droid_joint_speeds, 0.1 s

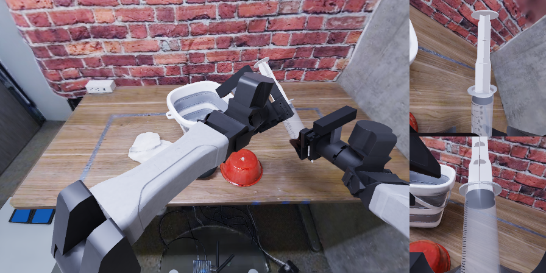R joints -7 73 44 13 -25 -18, 404 -244 188, 92 30 -25, 36 -91 19, 45. L joints -43 107 99 -12 -6 -53, 408 -150 279, 76 -56 -33, -16 -66 73, 73. Camera 18 52 631, 68 -1 -73, -3 -100 -1

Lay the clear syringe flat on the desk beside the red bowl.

[0.02, 0.35, 0.29, -0.09, -0.04, -0.02, 0.57, 0.18, -0.16, -0.10, -0.04, -0.02, -0.03, 0.00]
